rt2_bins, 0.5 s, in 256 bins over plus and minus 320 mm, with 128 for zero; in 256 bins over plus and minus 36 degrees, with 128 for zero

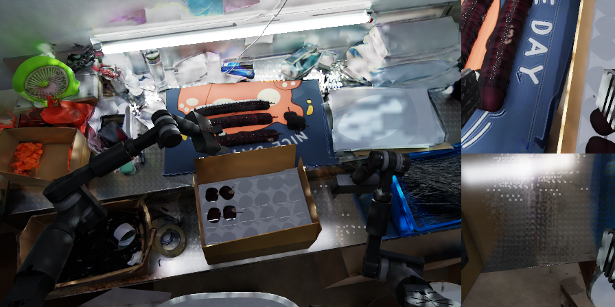R 476 -436 173, 0 0 -100, -1 -100 0, 80. L 637 18 316, 19 -57 -80, -94 -34 2, 73. Camera 53 -19 1314, 47 0 -88, -2 -100 -2

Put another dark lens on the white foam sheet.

0 128 128 128 128 128 128 0 159 138 83 110 130 146 26
